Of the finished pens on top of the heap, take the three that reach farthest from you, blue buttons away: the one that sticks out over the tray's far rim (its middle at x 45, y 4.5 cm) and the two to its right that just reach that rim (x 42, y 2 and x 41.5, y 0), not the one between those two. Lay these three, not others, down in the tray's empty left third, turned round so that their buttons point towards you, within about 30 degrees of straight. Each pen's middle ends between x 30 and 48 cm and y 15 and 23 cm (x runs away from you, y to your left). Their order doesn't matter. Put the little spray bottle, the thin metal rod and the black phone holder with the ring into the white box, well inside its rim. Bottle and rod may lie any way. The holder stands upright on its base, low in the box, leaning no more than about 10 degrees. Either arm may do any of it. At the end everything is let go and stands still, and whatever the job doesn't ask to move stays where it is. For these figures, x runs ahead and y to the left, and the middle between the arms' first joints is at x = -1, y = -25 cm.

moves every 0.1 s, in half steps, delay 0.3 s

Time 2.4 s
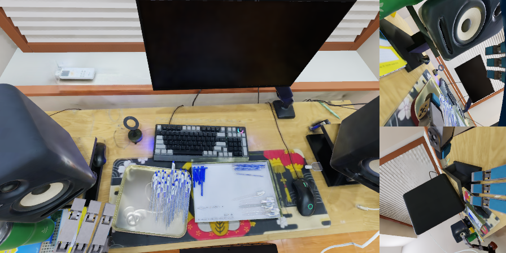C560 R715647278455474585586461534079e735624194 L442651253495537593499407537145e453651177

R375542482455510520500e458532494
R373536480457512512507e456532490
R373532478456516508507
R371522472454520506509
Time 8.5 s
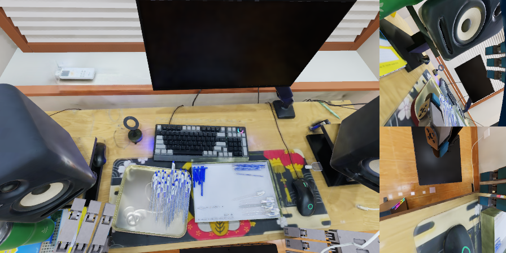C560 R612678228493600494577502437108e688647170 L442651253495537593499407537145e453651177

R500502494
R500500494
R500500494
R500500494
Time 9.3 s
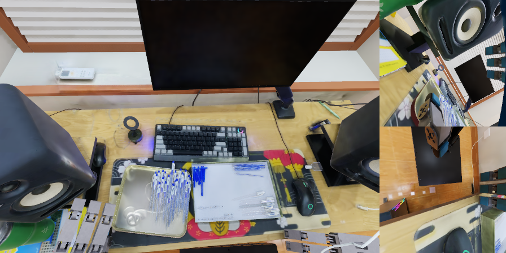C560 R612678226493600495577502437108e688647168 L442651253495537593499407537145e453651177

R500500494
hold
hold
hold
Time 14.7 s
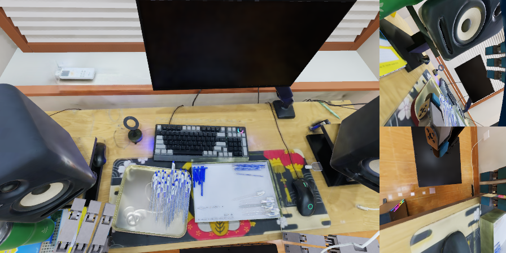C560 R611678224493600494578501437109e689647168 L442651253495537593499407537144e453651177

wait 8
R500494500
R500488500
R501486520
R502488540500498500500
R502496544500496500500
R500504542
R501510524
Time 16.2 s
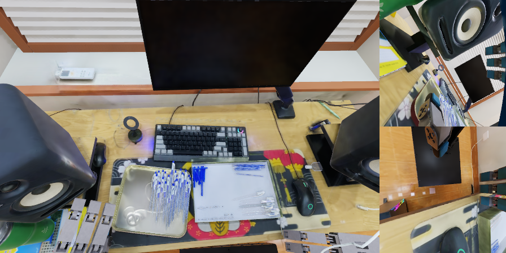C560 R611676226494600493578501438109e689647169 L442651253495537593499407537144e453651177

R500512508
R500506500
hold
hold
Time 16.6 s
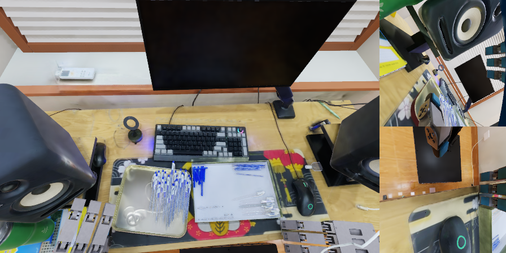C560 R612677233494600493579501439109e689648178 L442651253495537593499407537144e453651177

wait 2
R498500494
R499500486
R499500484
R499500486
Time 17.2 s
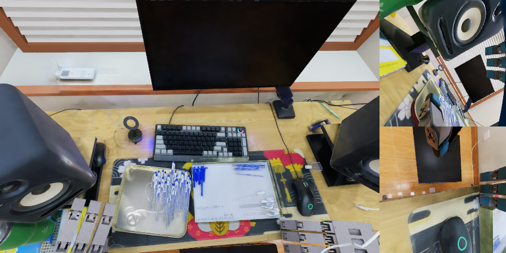C560 R612677233494600493579501439110e689648178 L442651253495537593499407537144e453651177

R498502492
R498504492
R498504490
R499502488
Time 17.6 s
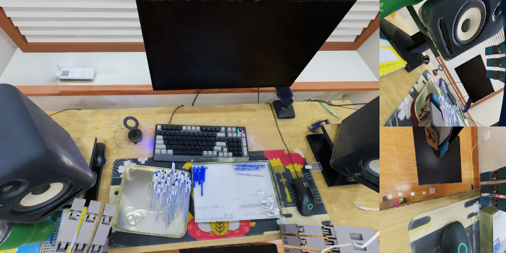C560 R611677230494600493579501439110e689648175 L442651253495537593499407537144e453651177

R498500490
R498500492
R498500492
R498500492
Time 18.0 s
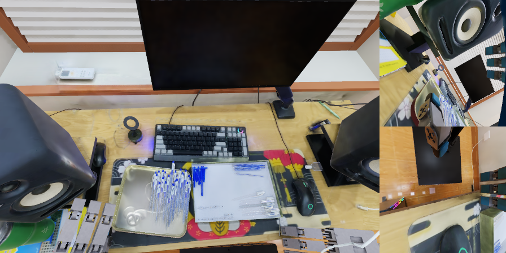C560 R611678229494600494579501439110e689647173 L442651253495537593499407537144e453651177

R498500494
R500500494
R500500494
R498500494
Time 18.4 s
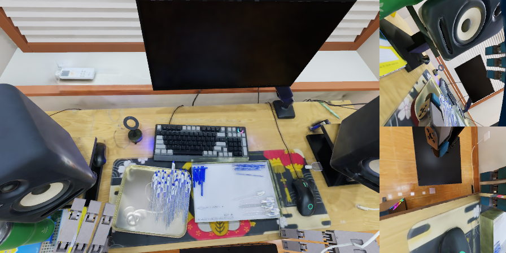C560 R611678227494600494579501439110e689647172 L442651253495537593499407537144e453651177

R498500494
R500500494
R500500496
R498500496
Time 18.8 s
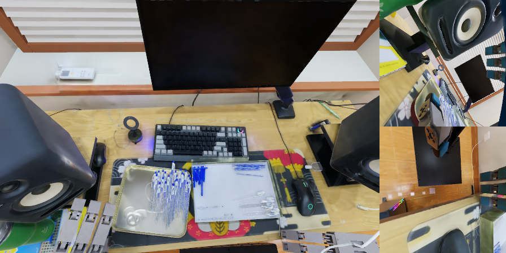C560 R611678226494600494579501439110e689647171 L442651253495537593499407537144e453651177

R498500494
R498500494
R500500496
R500498494
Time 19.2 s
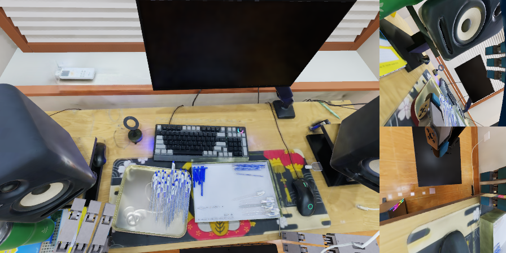C560 R611678225494600494579501439110e689647170 L442651253495537593499407537144e453651177

R498498496
hold
R500502500
hold
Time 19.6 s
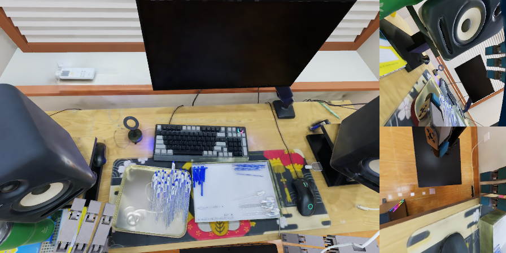C560 R611678224494600493579501439110e689647169 L442651253495537593499407537144e453651177

R500502500
R500500500
hold
hold
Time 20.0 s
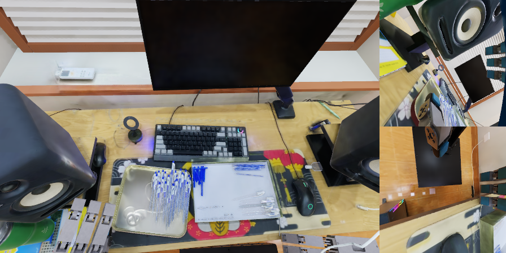C560 R611678224494600493579501439110e689647169 L442651253495537593499407537144e453651177

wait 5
R500494500
R500488500
R488488503500494500500
R474490507498490500500
R480502507498492500500
R492516506
R506512502
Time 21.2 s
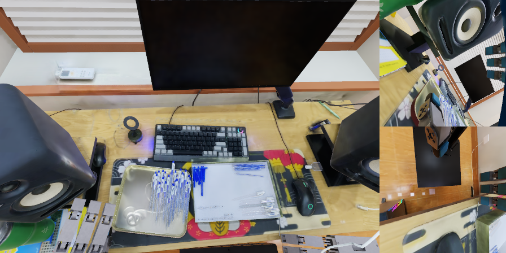C560 R610676224494600493580501440110e689647170 L442651253495537593499407537144e453651177

R520502501
R526500503
R524500503
R524500503
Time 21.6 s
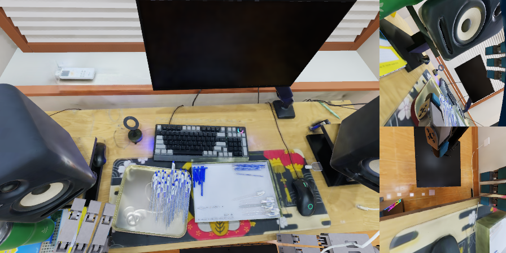C560 R608677225494599491582500443110e688648174 L442651253495537593499407537144e453651177

R526500503
R526500503
R524502501
R520502501
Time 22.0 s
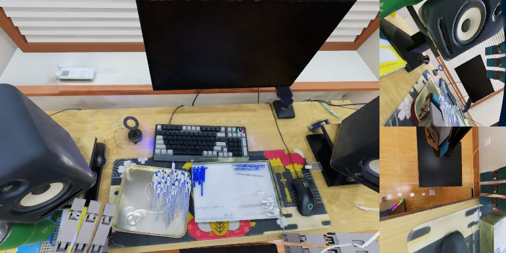C560 R613677225494599491582500443110e691647174 L442651253495537593499407537144e453651177

R514500503
R508500502
hold
hold
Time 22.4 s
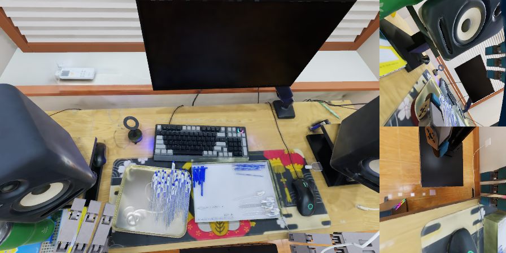C560 R618678226494599492582500443110e694647174 L442651253495537593499407537144e453651177

hold
R498494500
R498488500
R499484514498494500500
R499484530498490500500
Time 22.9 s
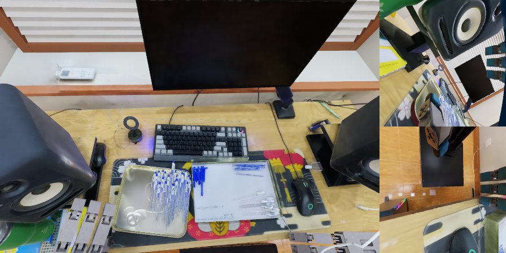C560 R619677226494599491582500443110e694647175 L442651253495537593499407537144e453651177

R500488542498490500500
R502492546496488500500
R502498540496490500500
R501506530498494500500
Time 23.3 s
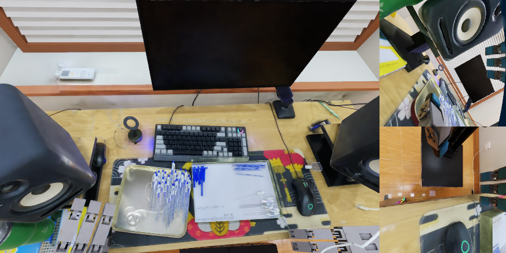C560 R618675229494599490584499446110e694647180 L442651253495537593499407537144e453651177

R499508514
R500506504
hold
hold
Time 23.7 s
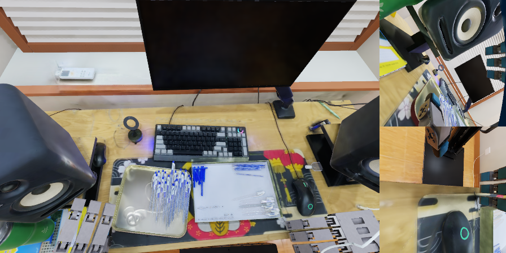C560 R619675237495599487588498453110e694647193 L442651253495537593499407537144e453651177

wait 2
R500502500
R500504500
R500506498
R502506498
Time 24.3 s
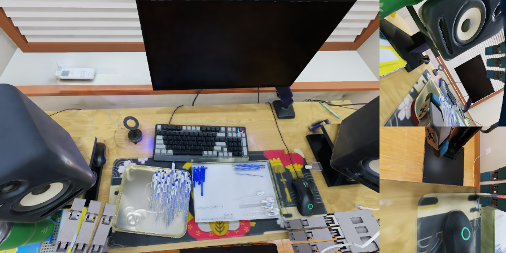C560 R619675237495599487588498453110e693647194 L442651253495537593499407537144e453651177

R504502490
R507500484
R507502484
R507502486
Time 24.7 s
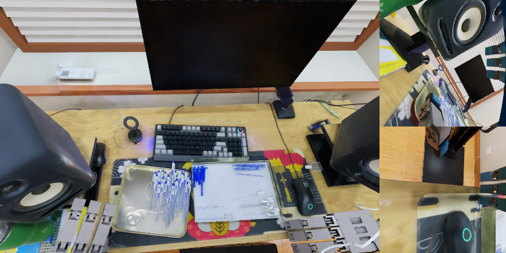C560 R619676237495599487588498453110e693647193 L442651253495537593499407537144e453651177

R507502486
R505502488
R504502490
R504500492
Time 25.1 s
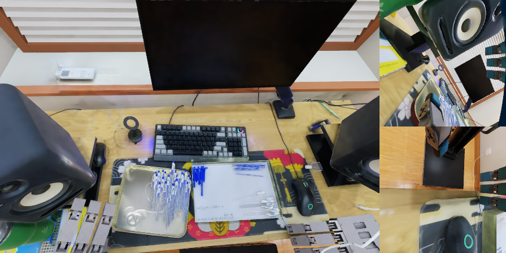C560 R620676234495599487588498453110e694647190 L442651253495537593499407537144e453651177

R504500492
R504502490
R504502492
R502502494
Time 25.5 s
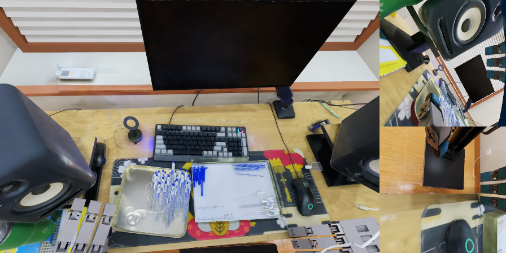C560 R621676232495599487588498453110e695647188 L442651253495537593499407537144e453651177

R502502494
R502500492
R502500494
R502502496
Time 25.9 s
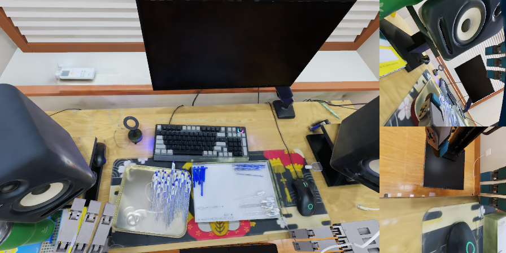C560 R622676230495599487588498453110e696647187 L442651253495537593499407537144e453651177

R502502496
R504502494
R504500494
R502500496
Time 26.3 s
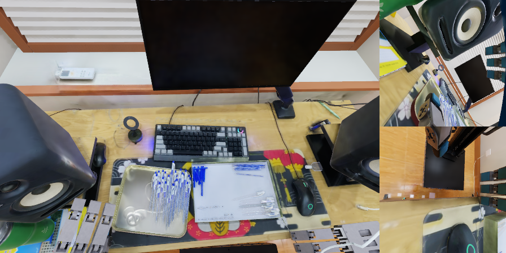C560 R622676229495599487588498453110e696647186 L442651253495537593499407537144e453651177

R502502496
R502502494
R502502494
R502502496
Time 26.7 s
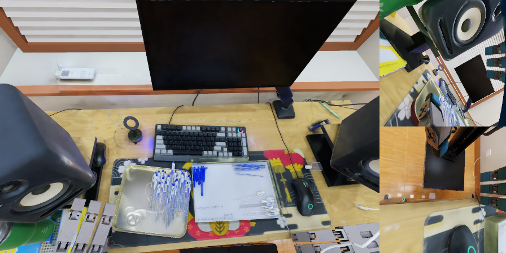C560 R623676228495599487588498453110e696647185 L442651253495537593499407537144e453651177

hold
hold
hold
hold
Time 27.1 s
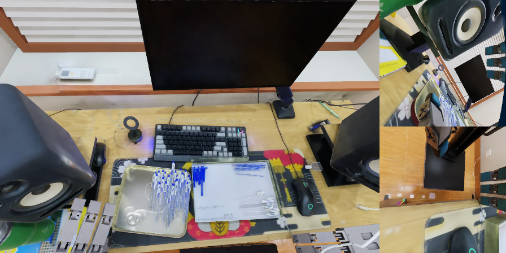C560 R623676227495599487588498453110e697647184 L442651253495537593499407537144e453651177

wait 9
R500488500
R500476502
R495480526522494499485
R492484550542490498484
R490484554546488498486
R490486552548486500486
R492486544546488502484
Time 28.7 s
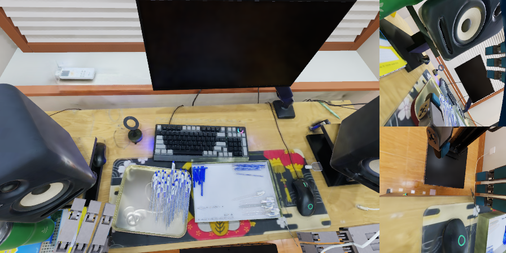C560 R623673230496600494589501454093e697647186 L442651253495537593499407537144e453651177

R492488538546488504485
R495494520544488510485
R500498506543488514488
R489510485539492522481
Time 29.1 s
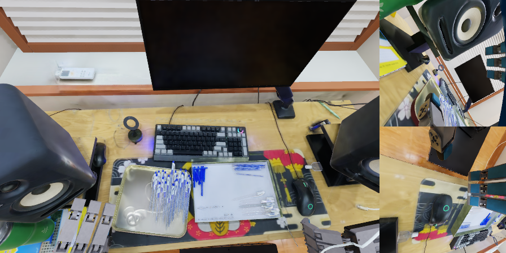C560 R621670242494594534593518468060e696646190 L442651253495537593499407537144e453651177

R477520473535496528486
R455532470521498523495
R435540471507502516500
R427538473503502512500
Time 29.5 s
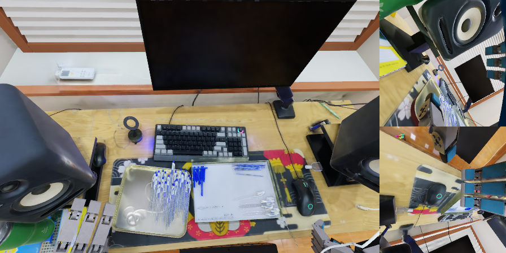C560 R618670242478575563591539485029e694647184 L442651253495537593499407537144e453651177

R427536475500500510500
R443530481500500506500
R458522488
R478510495
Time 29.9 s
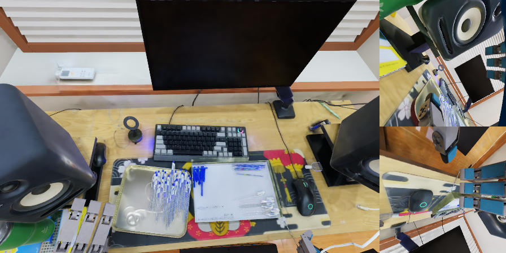C560 R607678237471567569586550488026e687648176 L442651253495537593499407537144e453651177

R494500498
hold
hold
hold
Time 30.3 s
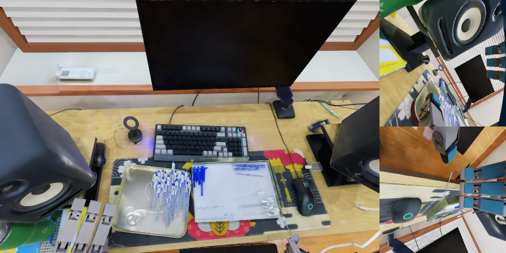C560 R598682235469566569584552488025e681648175 L442651253495537593499407537144e453651177

R498500506500500502493
R496500510500500502493
R493500514
R493498518
R493496518e513500523
R493496518e515500523
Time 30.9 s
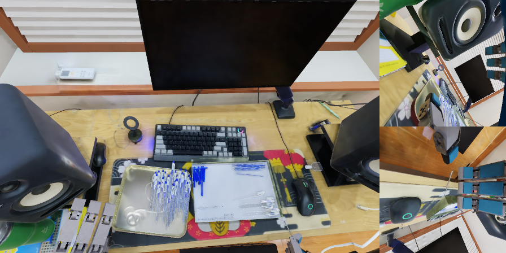C560 R597682236469566569584553488016e681648176 L442651253495537593499407537144e453651177

R495500512500500498496
R496498510
R498498504
hold
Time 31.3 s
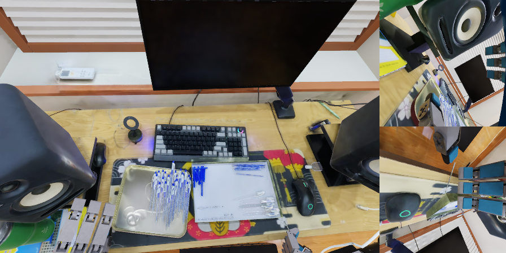C560 R596682239469566569584553488016e682649180 L442651253495537593499407537144e453651177

hold
hold
R500500500500500500493
R500500500500500500493
R500500500500500500505
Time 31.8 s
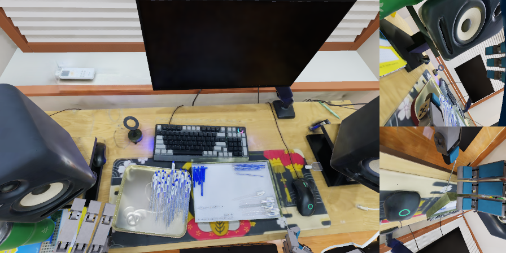C560 R595682240469566569584552487012e682649181 L442651253495537593499407537144e453651177

R500500500500500500505
hold
R500500500500500500505
R500500500500500500505
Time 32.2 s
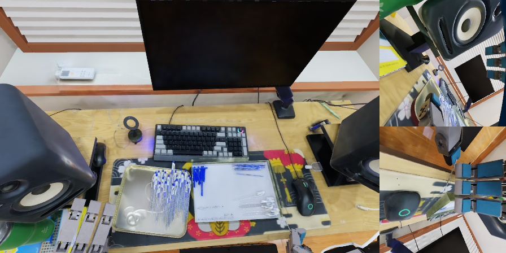C560 R595682240469566569584552487001e682649181 L442651253495537593499407537144e453651177

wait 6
R500496502
R502492502
R502490502
R502490502
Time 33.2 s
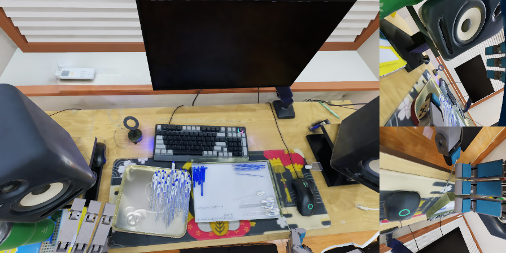C560 R595681240469566569584552487001e682649181 L442651253495537593499407537144e453651177

R502494500e514498505
Re512498505
hold
hold
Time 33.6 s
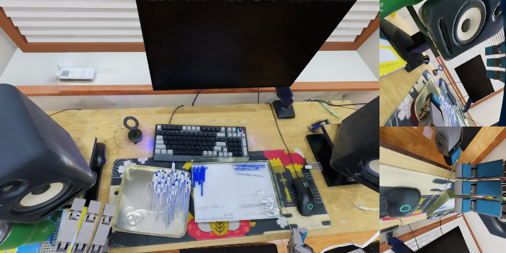C560 R596679241469566569584552487001e682649181 L442651253495537593499407537144e453651177

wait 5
R508498500
R514496501498498500500
R526490499498498498500
R538484500498498496500
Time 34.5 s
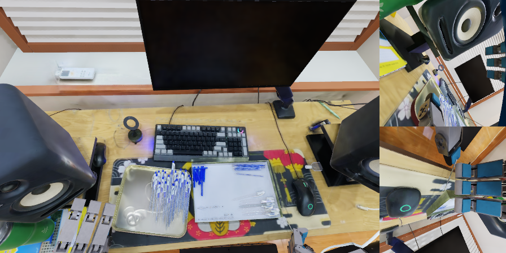C560 R596679241469566569584552487001e684648181 L442651253495537593499407537144e453651177

R544480504494498498500
R546476512492500498500
R533476531490504500500
R520478545488508501500
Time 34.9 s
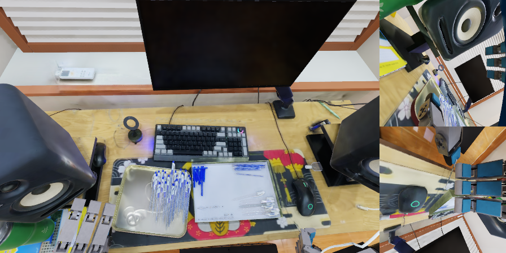C560 R602677240469568566585551488001e688648182 L442651253495537593499407537144e453651177

R506482552486512499500
R496488556486512495500
R488494556491510484500
R482498553493510474500
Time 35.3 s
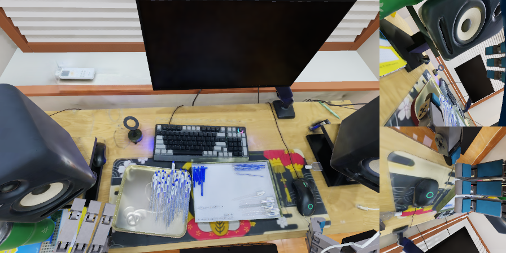C560 R608672246471573562585549481001e692648186 L442651253495537593499407537144e453651177

R476488547501512474500
R474478545507516474500
R470472537507516482500
R464468534506516492500
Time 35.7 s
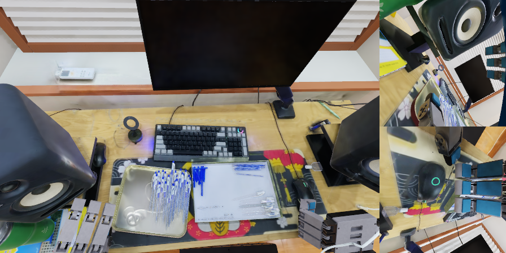C560 R606671258486582556588536469001e690647195 L442651253495537593499407537144e453651177

R471476525504512496500
R477484517502510500500
R488492509
Re508498506
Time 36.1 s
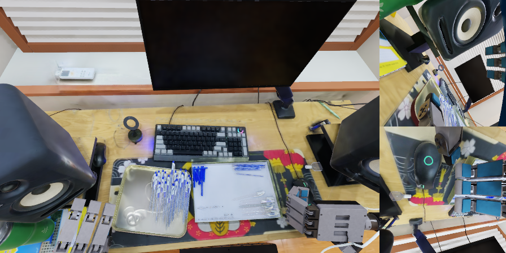C560 R600666267505580560587525459001e684646200 L442651253495537593499407537144e453651177

Re512498507
hold
hold
hold
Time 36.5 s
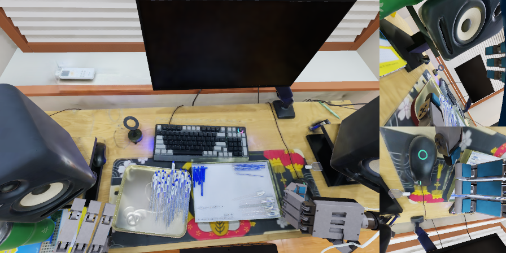C560 R597664269508579560585526455001e683646201 L442651253495537593499407537144e453651177

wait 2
Re527494513
Re553486526
R504504500e557480533
Re560474537
Re564468543
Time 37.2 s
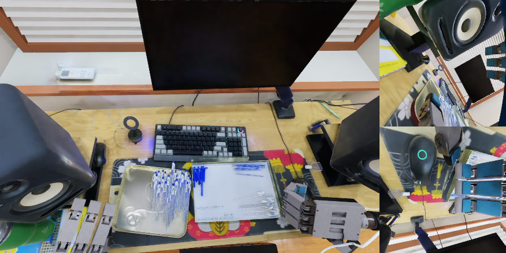C560 R597663269507580560585526455001e686645203 L442651253495537593499407537144e453651177

R502506498e568460547
R504508496e568456551
R506508498e568450553
R508510498e562444555
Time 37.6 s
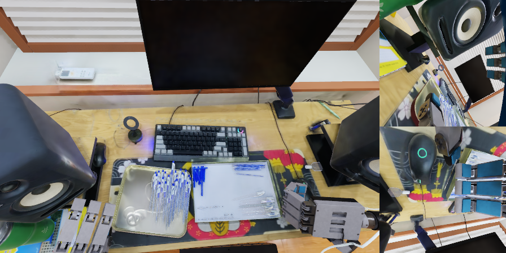C560 R597663269507579561586527456001e695642208 L442651253495537593499407537144e453651177

R508510498
R510510498
R504506498
R502506498
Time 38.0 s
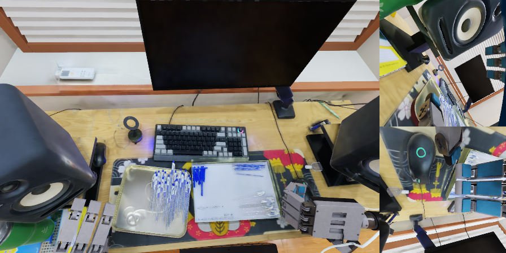C560 R596663269507579562586527456001e704634216 L442651253495537593499407537144e453651177

R502504500
hold
hold
hold
